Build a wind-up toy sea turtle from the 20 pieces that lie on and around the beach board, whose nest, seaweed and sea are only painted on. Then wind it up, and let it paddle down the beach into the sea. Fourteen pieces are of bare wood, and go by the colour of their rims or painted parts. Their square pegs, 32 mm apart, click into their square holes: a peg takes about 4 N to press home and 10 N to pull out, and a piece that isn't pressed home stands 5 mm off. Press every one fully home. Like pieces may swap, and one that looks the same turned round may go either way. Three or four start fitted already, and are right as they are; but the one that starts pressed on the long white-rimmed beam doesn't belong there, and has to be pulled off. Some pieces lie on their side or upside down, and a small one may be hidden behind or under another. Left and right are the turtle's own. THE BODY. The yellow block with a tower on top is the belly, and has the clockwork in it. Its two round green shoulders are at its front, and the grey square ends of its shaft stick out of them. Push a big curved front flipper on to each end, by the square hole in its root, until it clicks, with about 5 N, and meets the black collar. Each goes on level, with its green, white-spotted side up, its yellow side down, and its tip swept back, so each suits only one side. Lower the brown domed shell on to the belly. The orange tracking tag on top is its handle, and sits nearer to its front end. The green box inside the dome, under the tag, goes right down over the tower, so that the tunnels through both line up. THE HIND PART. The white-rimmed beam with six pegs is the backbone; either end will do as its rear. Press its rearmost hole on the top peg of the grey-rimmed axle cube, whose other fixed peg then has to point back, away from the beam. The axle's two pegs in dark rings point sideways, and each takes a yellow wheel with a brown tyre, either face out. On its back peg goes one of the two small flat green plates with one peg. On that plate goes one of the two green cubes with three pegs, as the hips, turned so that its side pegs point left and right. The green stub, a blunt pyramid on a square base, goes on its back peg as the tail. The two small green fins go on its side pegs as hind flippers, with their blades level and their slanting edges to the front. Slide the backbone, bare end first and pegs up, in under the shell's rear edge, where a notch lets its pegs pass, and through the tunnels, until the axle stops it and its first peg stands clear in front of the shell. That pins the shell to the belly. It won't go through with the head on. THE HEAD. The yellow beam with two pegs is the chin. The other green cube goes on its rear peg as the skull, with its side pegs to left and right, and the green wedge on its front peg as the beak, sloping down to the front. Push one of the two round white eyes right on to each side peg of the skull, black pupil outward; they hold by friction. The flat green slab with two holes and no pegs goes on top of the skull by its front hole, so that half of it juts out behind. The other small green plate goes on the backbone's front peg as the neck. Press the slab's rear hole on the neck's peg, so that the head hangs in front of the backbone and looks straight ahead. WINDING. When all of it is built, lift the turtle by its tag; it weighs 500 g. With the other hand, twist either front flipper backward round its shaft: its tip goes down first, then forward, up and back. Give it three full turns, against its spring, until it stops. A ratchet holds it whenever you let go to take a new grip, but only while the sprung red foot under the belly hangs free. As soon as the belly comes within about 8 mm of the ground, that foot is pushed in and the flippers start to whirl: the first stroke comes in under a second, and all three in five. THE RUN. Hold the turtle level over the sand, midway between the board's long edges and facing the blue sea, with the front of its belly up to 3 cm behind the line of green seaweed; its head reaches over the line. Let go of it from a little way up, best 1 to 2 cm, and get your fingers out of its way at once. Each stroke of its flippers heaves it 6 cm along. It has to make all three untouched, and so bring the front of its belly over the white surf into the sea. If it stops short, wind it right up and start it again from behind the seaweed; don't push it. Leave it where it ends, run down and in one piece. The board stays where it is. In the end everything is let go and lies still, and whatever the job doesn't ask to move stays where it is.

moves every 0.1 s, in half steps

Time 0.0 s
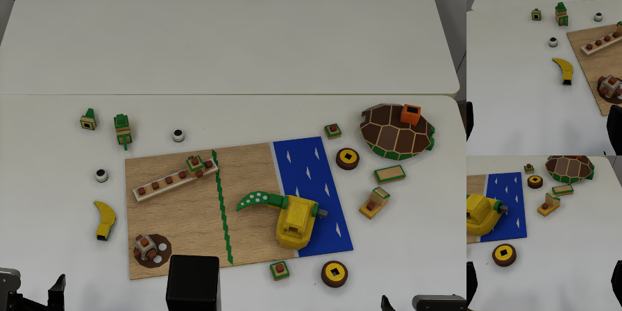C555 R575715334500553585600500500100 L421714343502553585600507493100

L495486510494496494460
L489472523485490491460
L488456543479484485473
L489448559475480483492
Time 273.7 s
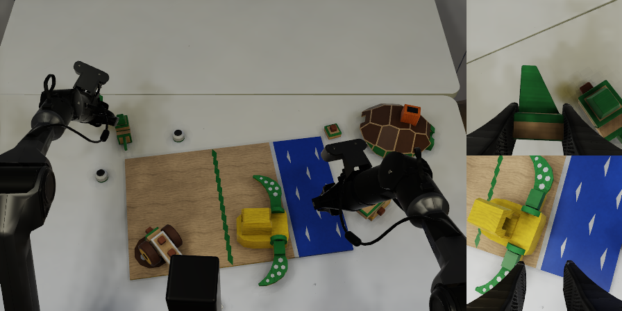C555 R543729386458586529587528541025 L427749458505579561591522464031

R444484497491472521500 L539458482521524523490
R448478495495472520500 L541460478521524519490
R444474497497470524500 L546460469521526519490
R452476497497476520500 L539468474517522515490
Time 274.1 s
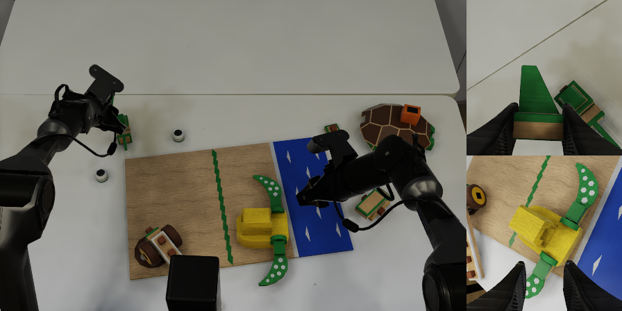C555 R534725387444581519575539553025 L434742453506572569582536456031

R450474495497474522500 L548466469519526517490
R448470497499472524500 L552462461523528517490
R456472496501474522500 L546468465519524515490
R456480496501478518500 L550468463521526513490
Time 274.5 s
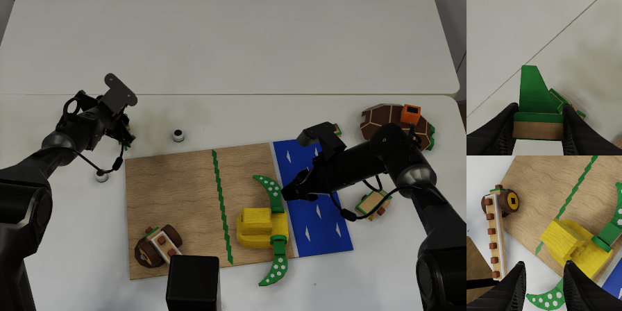C555 R527722388433574511562547562025 L441737447510565575572547449031

R456490496501482516500 L554468457521528511490
R460494496501486514500 L550472459519526511490
R470504498501492510500 L558474459521530511490
R478512499 L568478458523534511490
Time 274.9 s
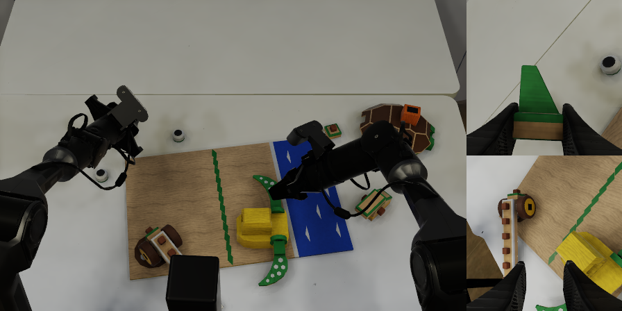C555 R521722388428569506555551566025 L449733440519558579562555444031

R486512501500500502500 L558484467519528509490
R492510500 L567494472517530509490
R496508498 L573504476515532509490
R498506498 L569506478512530507490
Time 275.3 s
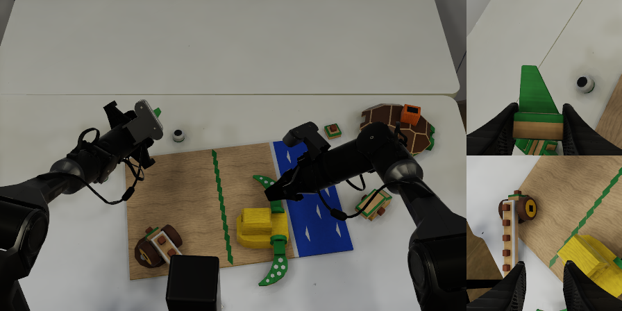C555 R520723388428569506554551567025 L460732435530552580550562440031

R500504498 L573508474514532505490
R500504498 L576512468514534503490
R500504498 L572512470512530503490
R500500496 L574512464510532503490
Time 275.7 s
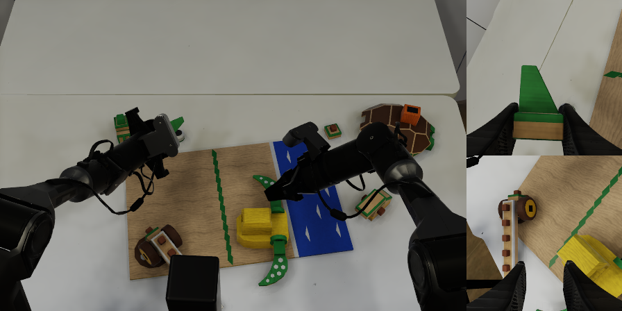C555 R520723388428569506554551567025 L471732431543546578539568438031

R500498496 L576512458512534503490
R502496496 L570512458510532501490
R502496498 L571512452510532501490
R502496496 L573512448510534499490
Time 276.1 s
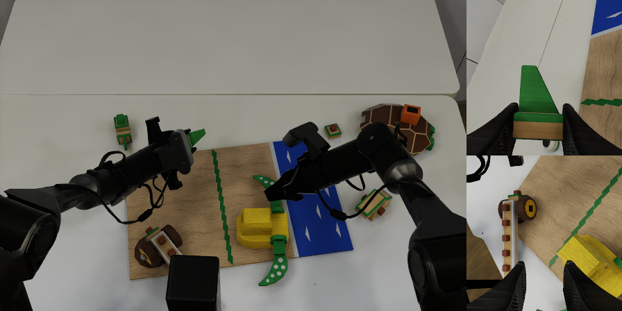C555 R520723388428569506554551567025 L482732424556541572528572437031

R500496496 L569512448510532499490
R500496496 L569512442510534499490
R500496496 L567512436510534499490
R500496496 L565510436508534500490
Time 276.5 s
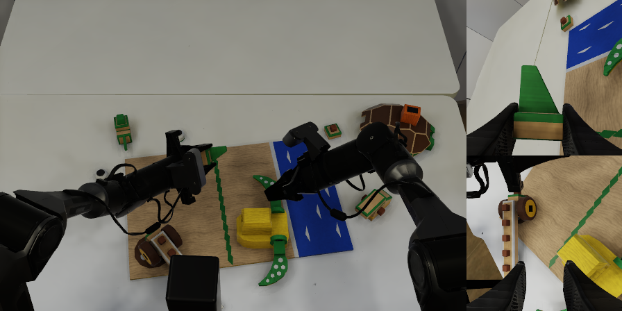C555 R520723388428569506555551567025 L493732415569536563518575437031

R500496496 L562510432508534498490
R500496496 L560512429508536498490
R500496496 L558512427506534496490
L552512427506532496490
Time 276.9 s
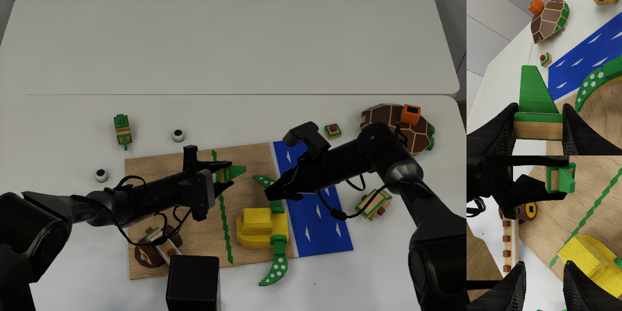C555 R520722388428569507555551566025 L502732404580532551509577437031

L544510433504530496490
L535510442504526498490
L529510450502522498490
L524512461500516500490
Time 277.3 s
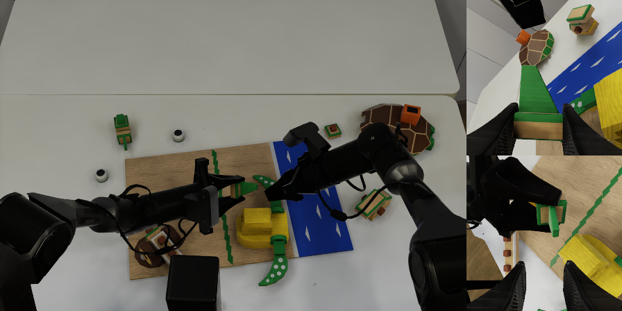C555 R520722388428569507555551566025 L507732395587528541504579438031

L518512467500514500490
L514512471500512500490
L513512473500510500490
L513512473500510500490
